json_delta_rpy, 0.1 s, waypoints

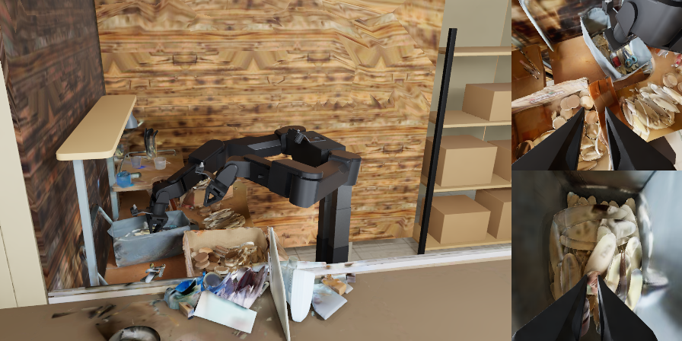R 784 -81 26, 26 0 -96, 4 -100 1, 15. L 611 104 207, 49 -29 -82, -50 -87 0, 30. Base. Camera 1031 1530 864, -37 -86 -34, -92 39 0

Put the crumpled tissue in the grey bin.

{"right": {"position": {"x": 2.0, "y": 1.5, "z": -1.8}, "rotation": {"roll": 0.1, "pitch": -0.4, "yaw": 0.2}, "grip": 0.00}, "left": {"position": {"x": 0.3, "y": 0.2, "z": -0.8}, "rotation": {"roll": -0.1, "pitch": 1.0, "yaw": 0.1}, "grip": 0.32}}
